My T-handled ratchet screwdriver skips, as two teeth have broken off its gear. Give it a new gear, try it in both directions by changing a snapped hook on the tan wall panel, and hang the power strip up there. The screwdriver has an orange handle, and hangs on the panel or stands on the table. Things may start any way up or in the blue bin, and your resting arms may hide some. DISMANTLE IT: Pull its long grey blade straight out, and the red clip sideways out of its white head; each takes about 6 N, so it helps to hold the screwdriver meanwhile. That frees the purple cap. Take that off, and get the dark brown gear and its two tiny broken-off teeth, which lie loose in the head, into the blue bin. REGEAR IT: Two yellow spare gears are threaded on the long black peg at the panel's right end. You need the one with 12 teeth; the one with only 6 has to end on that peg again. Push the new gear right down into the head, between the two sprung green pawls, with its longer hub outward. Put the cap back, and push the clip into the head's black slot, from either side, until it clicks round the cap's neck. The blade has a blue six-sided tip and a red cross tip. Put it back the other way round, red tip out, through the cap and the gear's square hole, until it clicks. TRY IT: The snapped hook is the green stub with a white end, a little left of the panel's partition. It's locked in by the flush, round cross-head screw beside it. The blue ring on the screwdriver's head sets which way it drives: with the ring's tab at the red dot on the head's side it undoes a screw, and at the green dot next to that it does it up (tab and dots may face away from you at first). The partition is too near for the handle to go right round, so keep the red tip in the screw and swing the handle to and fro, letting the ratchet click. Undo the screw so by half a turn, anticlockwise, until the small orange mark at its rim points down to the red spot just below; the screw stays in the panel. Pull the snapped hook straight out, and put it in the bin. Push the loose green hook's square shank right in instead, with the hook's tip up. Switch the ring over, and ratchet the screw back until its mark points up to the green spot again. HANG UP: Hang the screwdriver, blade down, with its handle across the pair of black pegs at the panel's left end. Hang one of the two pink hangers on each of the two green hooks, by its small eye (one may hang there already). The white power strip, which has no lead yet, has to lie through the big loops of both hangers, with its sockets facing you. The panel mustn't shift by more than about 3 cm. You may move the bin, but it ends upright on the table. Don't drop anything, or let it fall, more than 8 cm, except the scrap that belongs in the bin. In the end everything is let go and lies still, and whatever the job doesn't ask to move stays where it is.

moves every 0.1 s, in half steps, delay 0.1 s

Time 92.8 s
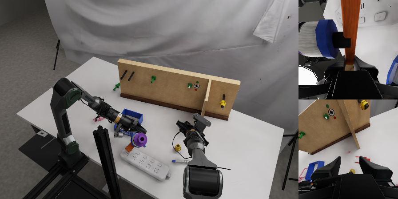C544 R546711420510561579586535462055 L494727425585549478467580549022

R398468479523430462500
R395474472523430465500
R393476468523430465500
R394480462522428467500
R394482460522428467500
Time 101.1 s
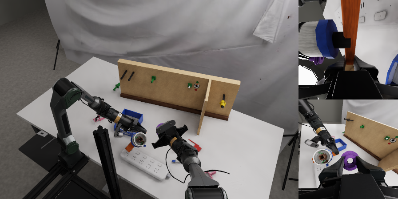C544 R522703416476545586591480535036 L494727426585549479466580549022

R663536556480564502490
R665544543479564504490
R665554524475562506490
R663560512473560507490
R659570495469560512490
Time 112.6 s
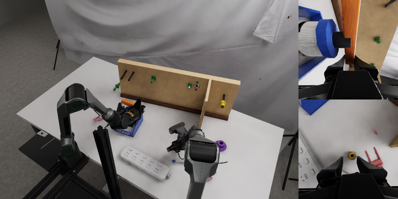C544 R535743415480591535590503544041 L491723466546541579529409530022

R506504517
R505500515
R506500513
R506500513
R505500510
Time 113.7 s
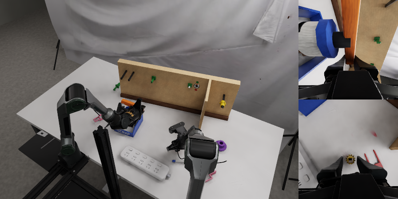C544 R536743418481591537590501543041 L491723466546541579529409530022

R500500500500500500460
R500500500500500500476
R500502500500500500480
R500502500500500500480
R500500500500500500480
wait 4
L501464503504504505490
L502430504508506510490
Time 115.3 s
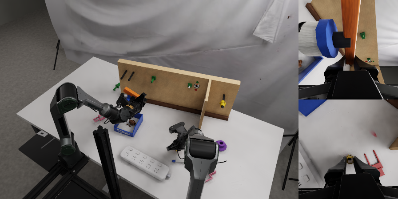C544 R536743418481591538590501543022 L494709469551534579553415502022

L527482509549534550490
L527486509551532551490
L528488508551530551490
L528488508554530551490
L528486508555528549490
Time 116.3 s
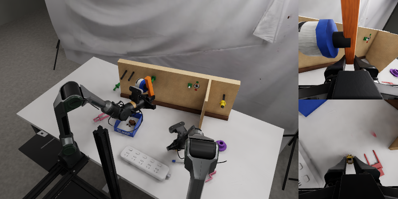C544 R536741418482591538591500542022 L505703471568521571573493432022

R513410478505508499490 L526490499559526542490
R532406454514520497490 L526492499559524542490
R553408434519532495490 L525492497558524539490
R564412417522538495490 L524494496559524538490
R569414413524542496490 L524496496559524538490
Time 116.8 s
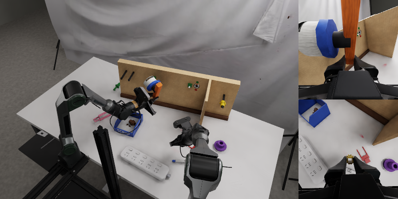C544 R542722410489587549596496529022 L510702469576516563552544427022

R564422424522538495490 L523498493559524538490
R557430432521534496490 L523498493560524536490
R524426463513522501490 L522500490559524533490
R496418491505510508490 L521502489559524533490
R472396527502504515490 L519504488560524532490
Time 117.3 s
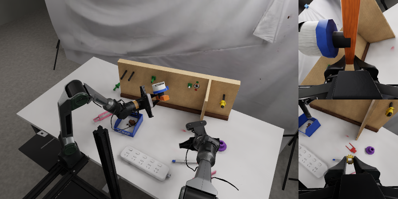C544 R551706400501580560599493508022 L515703466583514554520583447022

R457374551502502520490 L519504488560524532490
R442382577502502524490 L519506488561524530490
R436400592499502525490 L517508487561526530490
R425422602496502526490 L515510486562526528490
R417436607495502525490 L514512485561526527490
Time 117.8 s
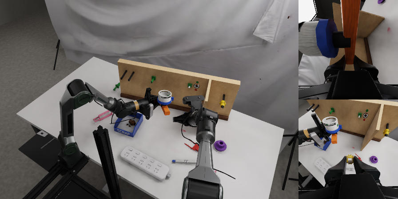C544 R539683418489577563599508507022 L518705463590514542490599489022

R420466610494504522490 L512512484557524522490
R427494615494504517490 L511512486551522519490
R448524587496504511490 L508506491531514511490
R465540558496502507490 L505502496514506504490
R481534531
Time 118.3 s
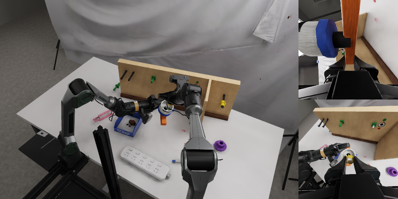C544 R524684439480579559598521505022 L519708459593516533476594524022

R493518519 L501498505
R501504510 L501498505494498494490
R502500504 L502498504493498496490
L502498504493498496490
hold
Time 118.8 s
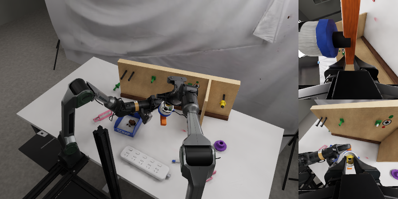C544 R524686441480578560598521505022 L520708459593515533477594524022

hold
hold
hold
hold
hold
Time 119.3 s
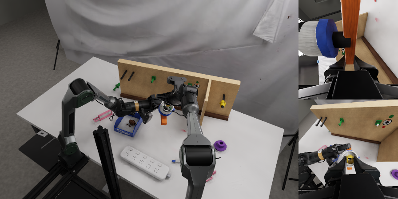C544 R524686441480578560598521505022 L520708460593515533477595522022

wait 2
R500504500
R499510502
R496514502500498500490
R495514504
R496510502
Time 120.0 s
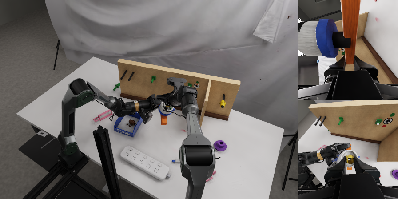C544 R524688441481578560598521505022 L520708460593515533477595522022

R495512504
R495516504500496500490
R495514504
R496512502
R496508502
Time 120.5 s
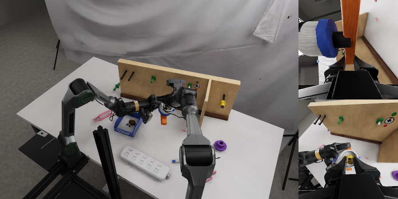C544 R523690442481578560598520506022 L520708460593515533477595522022

R496506502
R496504502
R496504502
R496504502
hold
hold
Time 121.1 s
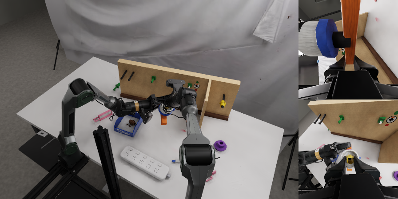C544 R523691442480578559598521506022 L520708460593515533477595522022

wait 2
R499502502
R498506503
R498508503
R496512502
R496514502
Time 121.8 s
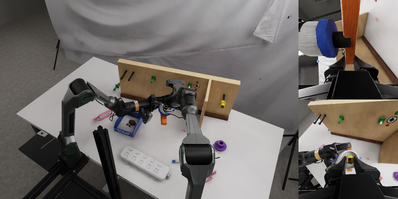C544 R523691443480577560598521506022 L520708460593515533477595522022

R496516502
R497512501
R498508499
R498506499
R498506499
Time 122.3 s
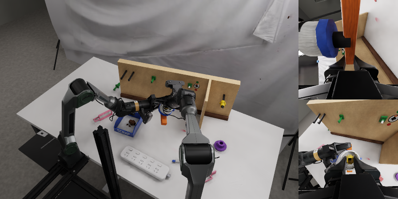C544 R522692443480577560598521506022 L520708460593515533477595522022

R498506499
R498506499
R498506499
R499506497
R499506497
R499504497
R499504497
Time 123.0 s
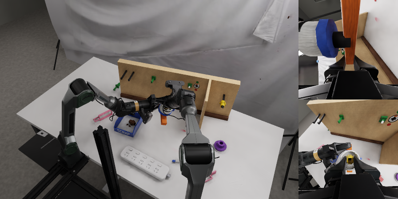C544 R522693443480577560598521506022 L520709460593515533477595522022

R499504497
R499504497
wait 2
R499500495
R500498493
R500498496
R499498497
hold
R499496497
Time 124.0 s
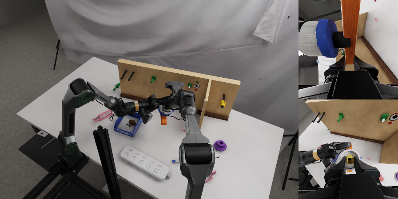C544 R522694443480578559598521506022 L520709460593515533477595522022

R501494498
R501494498
R501494498
R501494498
R501494498
R501494498
R500496500
R500496500
hold
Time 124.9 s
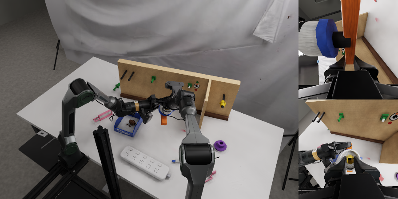C544 R522694442480578560598521506022 L520708460593515533477595522022

hold
R500502500
R497506501
R496510502
R496514502
R496512502
R498510503
R498508503
R499508502
R499508502
R499508502
R499508502
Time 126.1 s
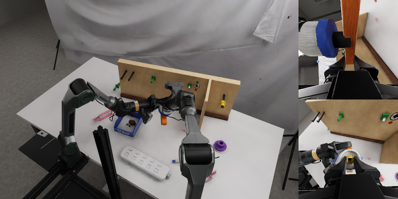C544 R522694443480577560598521506022 L520708460593515533477595522022

R497506501
R497506501
R497506501
R498506499
R498504499
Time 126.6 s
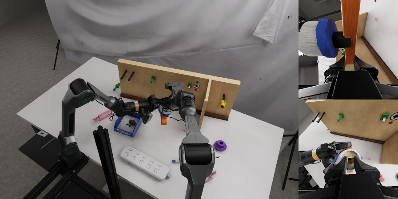C544 R522695443480577560598521506022 L520708460593515533477595522022

R500504500
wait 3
R500502500500500500514
R500502500500500500508
R500502500499500502505
R503496502
R503492502
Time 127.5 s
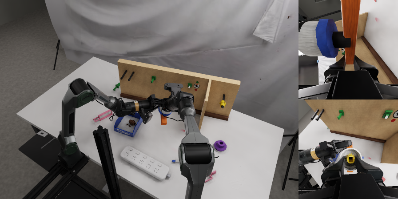C544 R521696442479578559598521507030 L520708460593515533477595522022

R502492504
R502492504
R501492503
R501494503
R502494501
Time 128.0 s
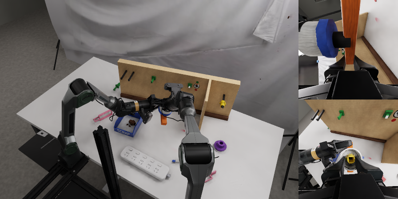C544 R521696442479578559597522507029 L520708460593515533477595522022

R502494501
R503494502
R502496501
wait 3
R507480497
R511462490
R513446487
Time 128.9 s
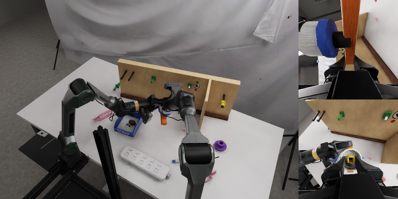C544 R522694442479578559597522507029 L520708460593515533477595522022

R515440483
R510456487
R508476491
R524480484499504497500
R542474476498506496500
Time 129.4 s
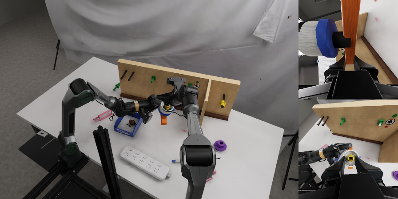C544 R523687440478578559597522507029 L520708460593515533477595522022

R575506468495512492500
R599544464495516490500
R610580461492520486526
R615596464492520486526
R614592466494520487513
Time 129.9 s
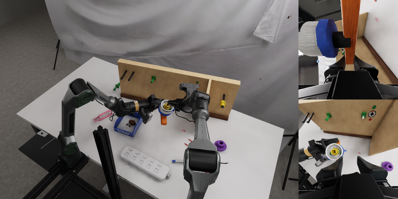C544 R542695433488582556598518494054 L520708460593515533477595522022

R616588467495520485500
R614586466495520485500
R612588465495520485500
R614592466494520487500
R615598464491520488500
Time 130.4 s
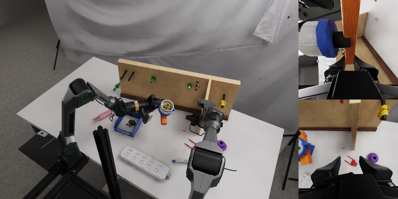C544 R565713425503585553597510479055 L520708460593515533477595522022

R613602463491520488500
R613600463491518488500
R601590467493516489500
R590580470493516489500
R554552481495510492500
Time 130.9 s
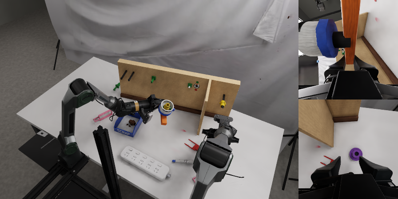C544 R587731418516587547594502465055 L520708460593515533477595522022

R523528488498504496500
R506514494
R500510496
R500510496
R500510496
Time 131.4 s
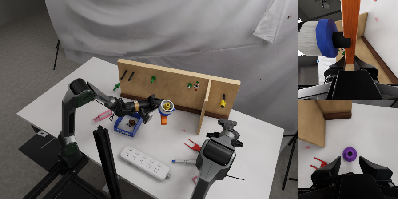C544 R590734417518587546593500464055 L520708460593515533477595522022

R500508496
R499506497
hold
hold
hold
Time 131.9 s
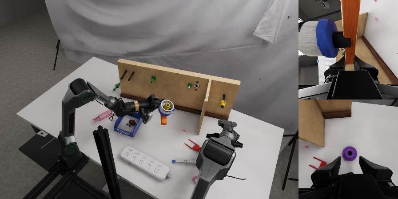C544 R590735417518587546593500464055 L520708460593515533477595522022

hold
R505518510
R508538521
R512550531
R514548539503498499500
R511524532
R507504523
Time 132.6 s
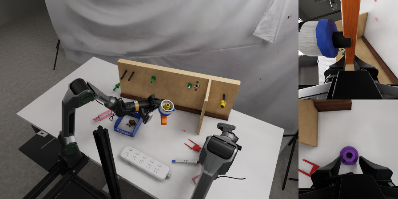C544 R592746419517588544593500464055 L520708460593515533477595522022

R504490516
R502488515
R502488513
R501492510
R499496506
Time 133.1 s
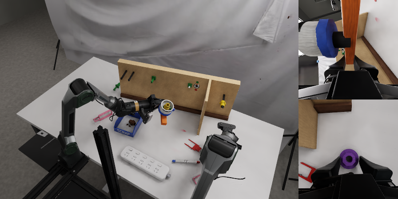C544 R593745421518587545593500464055 L520708460593515533477595522022

R498498503
hold
hold
hold
R500500500500500500460
R500500500500500500460
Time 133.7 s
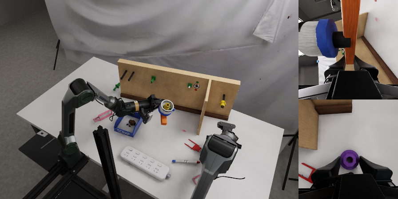C544 R592745421517587546594500465040 L520708460593515533477595522022

R500500500500500500461
R500500500500500500468
R500500500500500500468
R500500500500500500467
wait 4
R500466500
R500434500
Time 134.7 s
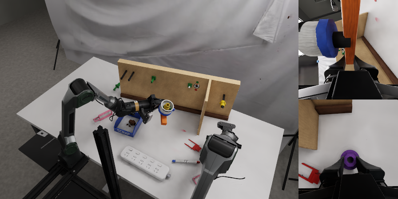C544 R592744422517587546594500465034 L520708460593515533477595522022

R497404498
R493388496
R451388492503492502490
R410396486509486505490
R381402501513480505490
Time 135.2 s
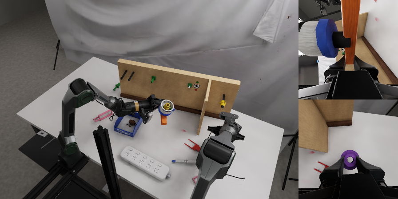C544 R588723423516585550594501467034 L520708460593515533477595522022

R368406514514480508490
R363410525513480510490
R365408531512480512490
R367402527512480512490
R368398521512480512490
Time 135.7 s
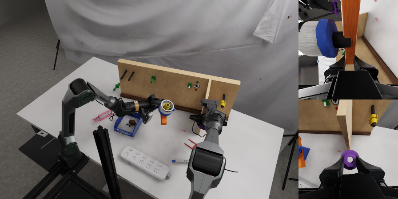C544 R560704430503580560598508484034 L520708460593515533477595522022

R367398511512480512490
R368398507512480512490
R377400519512480512490
R384400533510480511490
R412438534507484509490
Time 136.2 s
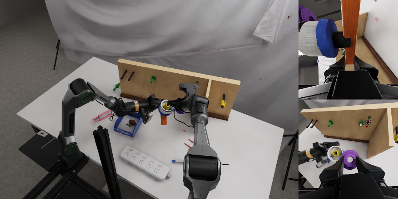C544 R535685435488573567599517499034 L520708460593515533477595522022

R439484528501490505490
R467520515496496502490
R486528508
R497516505
R503510502
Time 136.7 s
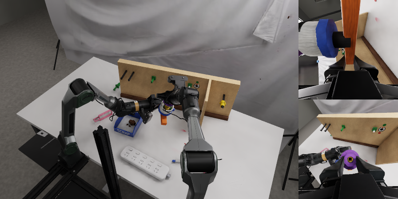C544 R524681440481571567598520506034 L520708460593515533477595522022

R504510500
R505510499
R505510499
R505510499
R503506499
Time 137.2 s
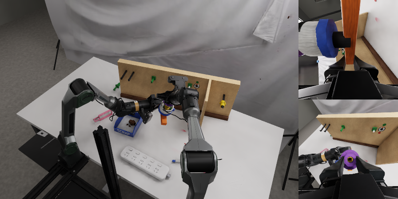C544 R524681440482572567598520505034 L520708460593515533477595522022

R503504499
hold
hold
hold
hold
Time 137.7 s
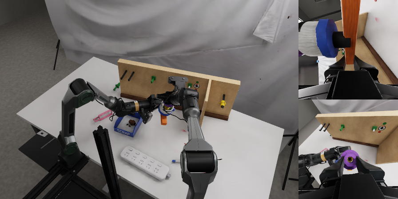C544 R524682440482572567598520505034 L520708460593515533477595522022

hold
R500504500
R497506501
R497510501
R499510502
R500510500
R497510501
R497508501
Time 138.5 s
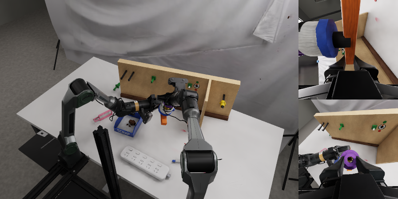C544 R525684440482572567598520504034 L520708460593515533477595522022

hold
hold
hold
hold
R496502500502498501490
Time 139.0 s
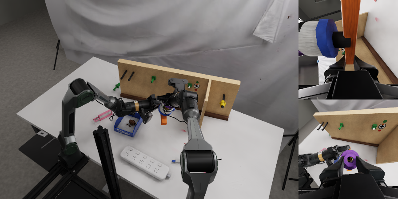C544 R525685440483572567598520504034 L520708460593515533477595522022

R496506500
R496504500
R496500500
R496496500
R496496500
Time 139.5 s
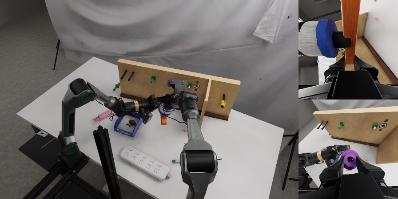C544 R524686440482572567598519505034 L520708460593515533477595522022

R497494501
R498496499
R498496499
R500496500
hold
hold
